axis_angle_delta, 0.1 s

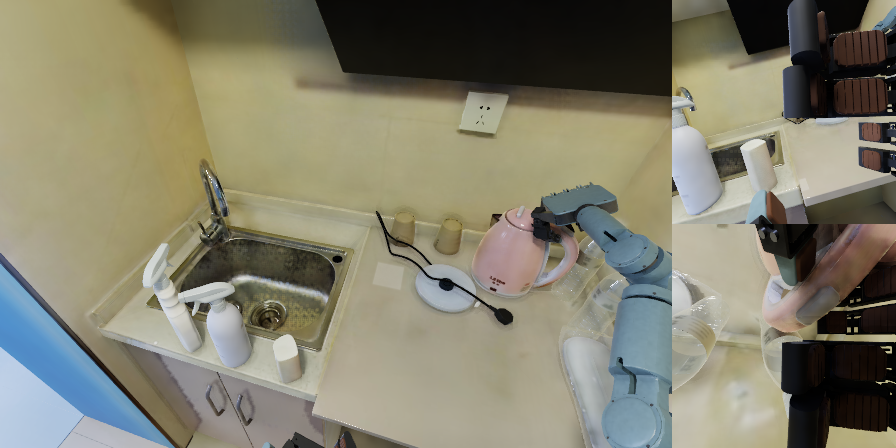R 626 -523 187, -22 -30 -93, -80 59 -1, 20, tips -72 -79 102, -74 -110 111, -50 -119 108, -14 -82 62, 6 -92 53. L 225 60 111, 97 15 -17, 17 -98 8, 93, tips -76 63 115, -95 168 113, -72 180 110, -12 82 60, 8 92 53. Base. Camera 57 1 686, 78 0 -63, 0 -100 0

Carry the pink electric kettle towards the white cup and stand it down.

right gripper: 0.3; ring: 0.0 0.0 0.0; little: 0.0 0.0 0.0
left position: 0.0 0.0 0.0; gripper: 9.6; thumb: 0.0 0.1 0.0; index: 0.0 0.0 0.0; middle: 0.0 0.0 0.0; ring: 0.0 0.0 0.0; little: 0.0 0.0 0.0
base: 0.0 0.0 0.0
